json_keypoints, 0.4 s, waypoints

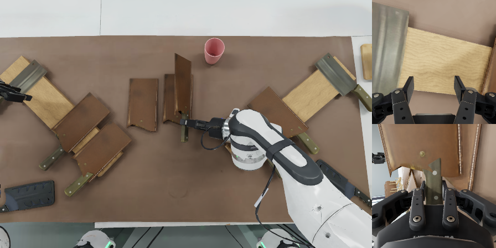R 536 -3 76, 22 85 -47, 1 -48 -88, 32. L 644 611 108, 3 -22 -97, -51 -84 18, 63. Camera 436 -8 860, 12 0 -99, -1 -100 0
{"right": {"points": [509.5, -105.3, 132.0, 535.7, 9.7, 98.2, 535.9, -15.2, 53.0]}, "left": {"points": [641.2, 637.5, 225.3, 623.1, 576.0, 115.7, 665.6, 645.7, 101.0]}}

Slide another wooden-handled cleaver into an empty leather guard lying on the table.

{"right": {"points": [489.6, -108.8, 145.7, 518.9, 0.6, 104.7, 520.7, -8.6, 86.6]}, "left": {"points": [632.1, 698.5, 237.6, 614.7, 646.5, 123.0, 660.6, 715.1, 115.0]}}
